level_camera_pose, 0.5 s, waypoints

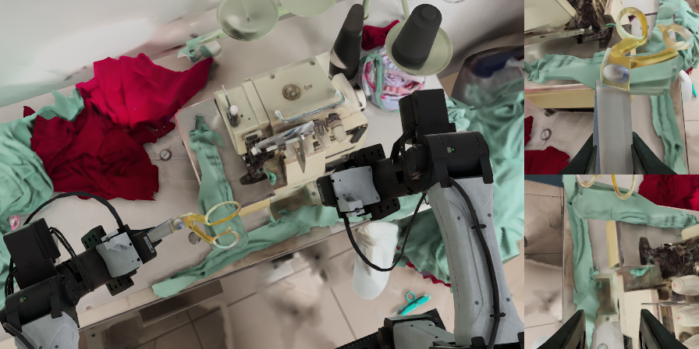R 109 800 251, -68 73 4, -29 -32 90, 34. L -180 854 191, 67 50 55, 50 26 -83, 19. Camera 1059, 0 94 33, 100 0 0
R527700313432573504471468590034 L455714298567550555550526417019

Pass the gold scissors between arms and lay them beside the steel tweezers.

R528700313431573503472470591035 L429739297568551553559505420007
